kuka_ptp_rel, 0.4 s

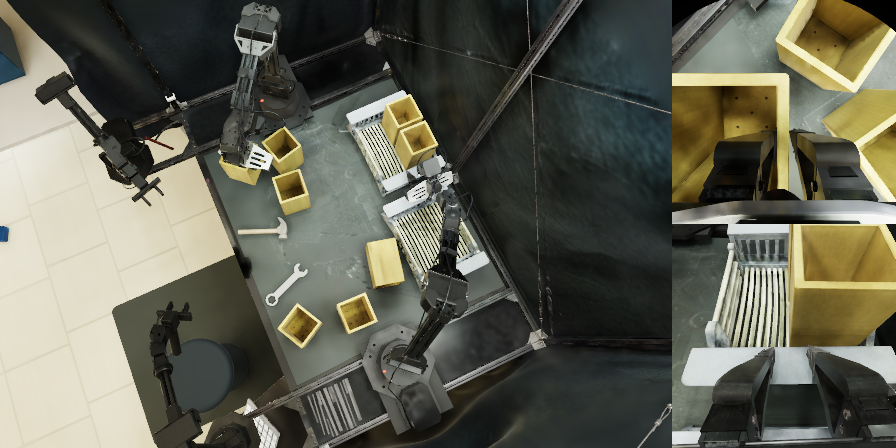R joints -42 27 7 79 35 -105, 289 38 100, -1 84 -54, 100 3 2, 30. L joints -38 -4 19 2 89 -173, -164 241 165, 15 17 -97, 74 -67 -1, 7. Camera -143 -323 1426, 10 22 -97, 91 -41 0

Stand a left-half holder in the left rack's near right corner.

R: PTP_REL {A1 0.00, A2 -0.02, A3 -0.01, A4 -0.04, A5 0.01, A6 0.05}
R: GRIP(30.2)
L: PTP_REL {A1 -0.16, A2 -0.04, A3 -0.03, A4 -0.04, A5 0.00, A6 -0.14}
L: GRIP(0.0)
